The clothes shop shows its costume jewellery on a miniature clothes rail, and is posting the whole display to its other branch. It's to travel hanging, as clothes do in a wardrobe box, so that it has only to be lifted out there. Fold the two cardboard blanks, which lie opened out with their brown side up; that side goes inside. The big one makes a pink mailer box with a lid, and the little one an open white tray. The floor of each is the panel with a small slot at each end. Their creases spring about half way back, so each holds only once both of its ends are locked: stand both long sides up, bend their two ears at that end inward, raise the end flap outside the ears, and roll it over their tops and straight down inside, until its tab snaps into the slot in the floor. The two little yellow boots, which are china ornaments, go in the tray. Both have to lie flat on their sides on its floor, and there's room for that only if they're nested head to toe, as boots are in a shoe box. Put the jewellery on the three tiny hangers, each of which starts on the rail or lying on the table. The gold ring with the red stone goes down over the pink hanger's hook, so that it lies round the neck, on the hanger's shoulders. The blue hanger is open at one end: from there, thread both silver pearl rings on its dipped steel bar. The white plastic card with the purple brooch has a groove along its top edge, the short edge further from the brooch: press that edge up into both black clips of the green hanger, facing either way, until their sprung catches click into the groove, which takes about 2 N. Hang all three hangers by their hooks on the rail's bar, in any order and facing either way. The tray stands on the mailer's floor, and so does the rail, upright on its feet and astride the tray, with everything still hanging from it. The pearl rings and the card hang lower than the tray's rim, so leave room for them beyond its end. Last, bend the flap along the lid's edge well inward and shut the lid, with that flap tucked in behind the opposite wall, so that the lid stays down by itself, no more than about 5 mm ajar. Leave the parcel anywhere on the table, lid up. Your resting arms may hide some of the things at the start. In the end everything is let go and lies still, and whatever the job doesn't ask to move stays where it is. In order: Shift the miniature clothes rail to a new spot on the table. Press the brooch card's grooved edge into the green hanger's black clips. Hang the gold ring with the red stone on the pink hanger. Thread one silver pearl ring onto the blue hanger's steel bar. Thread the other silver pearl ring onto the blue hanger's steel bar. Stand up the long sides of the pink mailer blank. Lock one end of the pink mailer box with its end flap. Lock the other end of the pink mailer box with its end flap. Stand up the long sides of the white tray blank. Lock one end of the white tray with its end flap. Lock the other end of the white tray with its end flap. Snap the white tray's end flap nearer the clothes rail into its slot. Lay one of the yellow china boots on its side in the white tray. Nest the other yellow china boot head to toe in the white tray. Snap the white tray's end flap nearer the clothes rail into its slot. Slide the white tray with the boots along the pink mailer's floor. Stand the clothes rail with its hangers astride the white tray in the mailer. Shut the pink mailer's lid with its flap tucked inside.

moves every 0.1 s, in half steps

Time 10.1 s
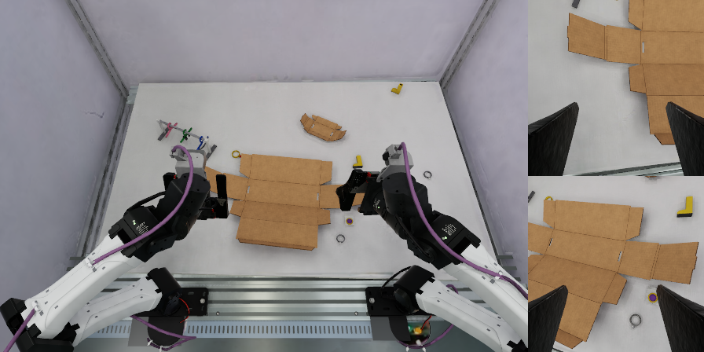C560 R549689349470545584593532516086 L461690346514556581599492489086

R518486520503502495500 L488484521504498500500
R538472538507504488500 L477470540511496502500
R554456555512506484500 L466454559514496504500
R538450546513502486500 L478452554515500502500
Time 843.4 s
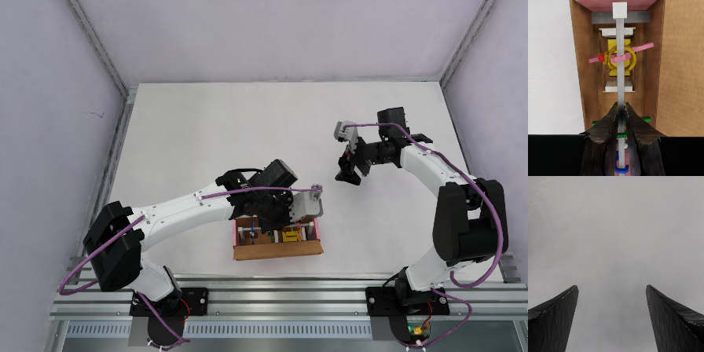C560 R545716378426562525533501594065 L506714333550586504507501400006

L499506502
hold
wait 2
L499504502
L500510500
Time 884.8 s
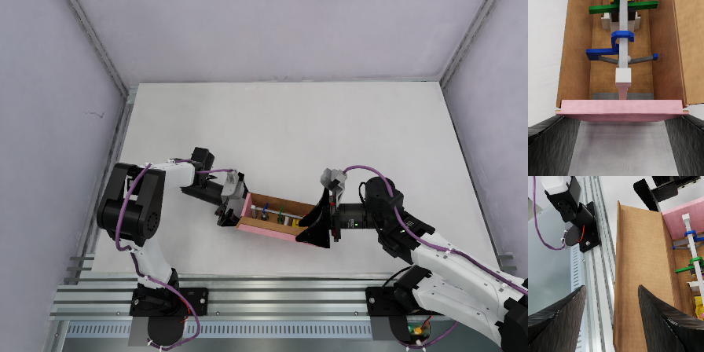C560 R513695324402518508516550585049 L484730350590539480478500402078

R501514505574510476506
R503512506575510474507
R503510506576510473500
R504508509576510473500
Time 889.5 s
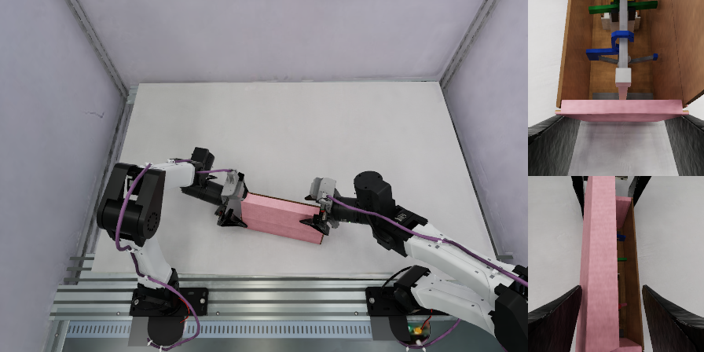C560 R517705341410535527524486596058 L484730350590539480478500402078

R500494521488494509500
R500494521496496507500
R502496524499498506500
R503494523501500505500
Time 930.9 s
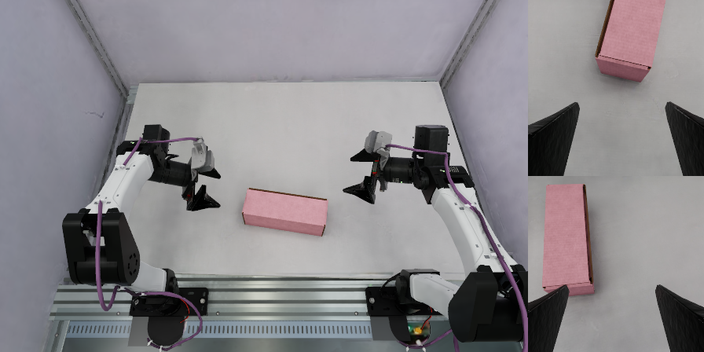C560 R546690358411534530528492596084 L465702354587548505508496400084

R550490466497488505500 L469510501481476512500
R538488467496488507500 L474512501484480512500
R530484469498490508500 L477512500488482509500
R522480474499492509500 L480512502490486508500
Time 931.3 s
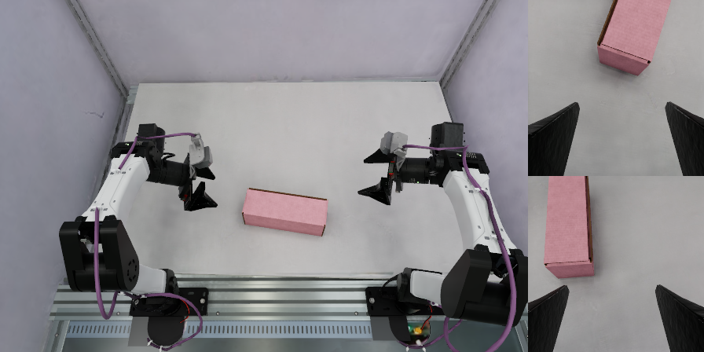C560 R553690357410535527526493596084 L463701354585552509516490402084

R512480475499492509500 L482512503493488508500
R501480478499494509500 L482512503493488508500
R497480482499496509500 L479510504492484509500
R495480485498498511500 L475506504491482511500
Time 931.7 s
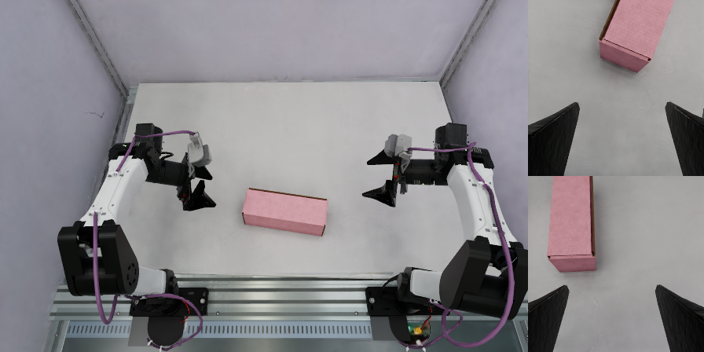C560 R555690355410536525523492597084 L462701354583554512522488403084

R495480488498498511500 L472504504491480511500
R496478491498500511500 L472504504489480510500
R495480493499500509500 L478508506490484508500
R496486495499500506500 L483508506493488508500
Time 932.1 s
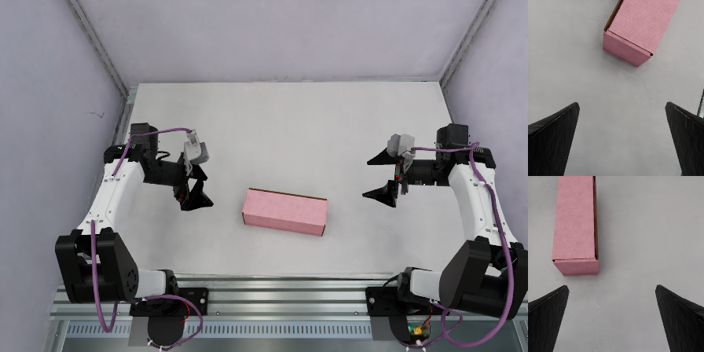C560 R555689354409533524523493597084 L459700353580557516529485406084

R498492496 L487510506497492505500
R498494499 L489508507498494503500
R500498500 L489508507
L489510510
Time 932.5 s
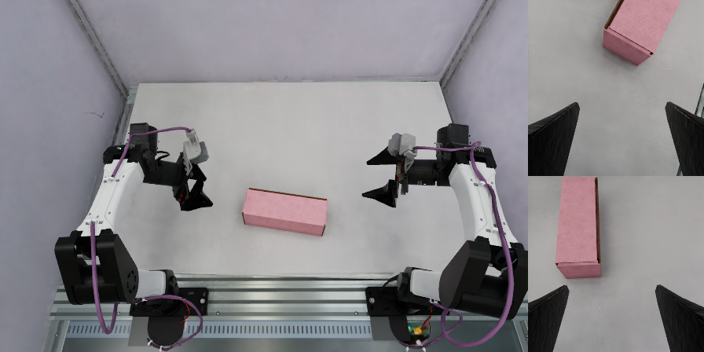C560 R555688354408531524523494597084 L459700353580558517531484406084

L490510508
L494508506
L497508505
L499506502
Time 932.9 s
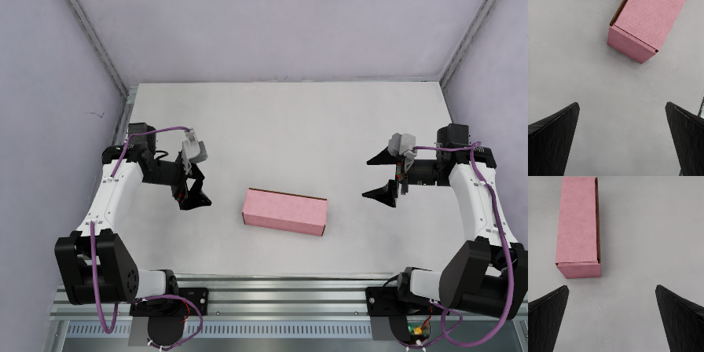C560 R555688354408531524523494597084 L458700354579559518533485407084

L499506502
L500504500
hold
hold
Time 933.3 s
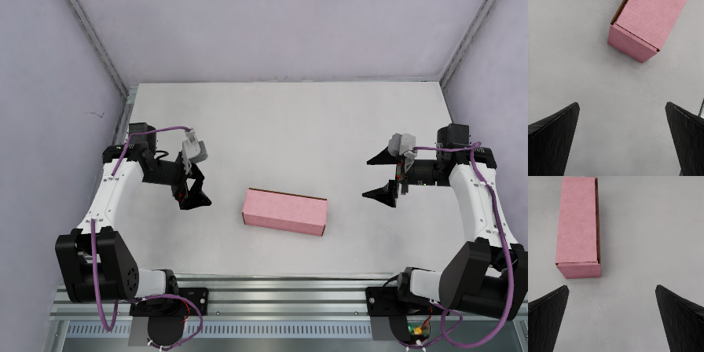C560 R554687354408531524523493597084 L458701354579559518533485407084

hold
hold
hold
hold
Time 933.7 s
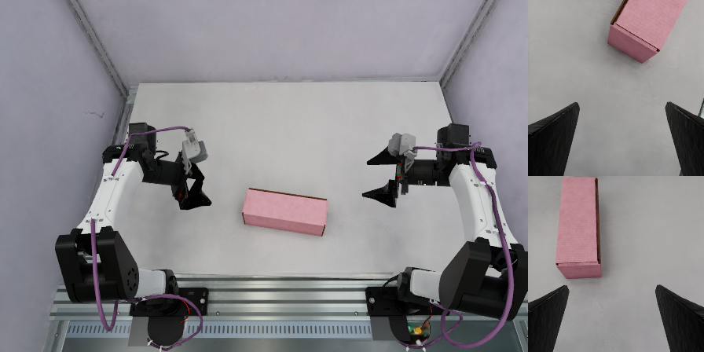C560 R554687354408531524523494597084 L458701354579559518533485407084

hold
hold
hold
hold
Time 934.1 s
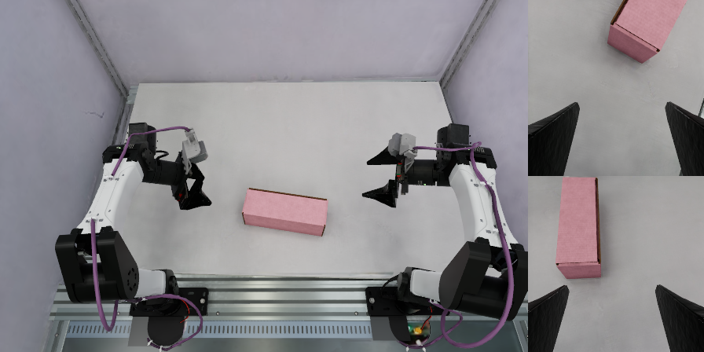C560 R554687354408531524523494597084 L458701354579559518533485407084

hold
hold
hold
hold
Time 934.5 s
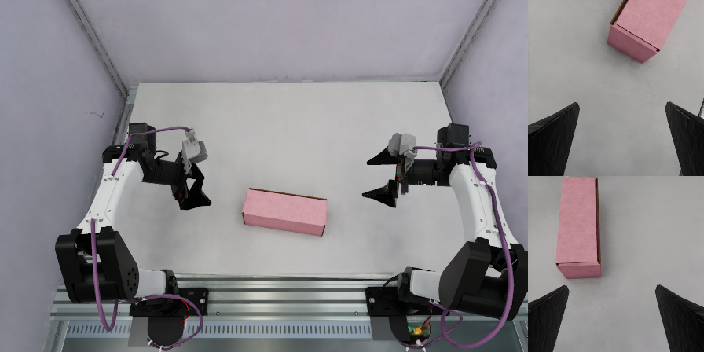C560 R554687354408531524523494597084 L458701354579559518533485407084

done
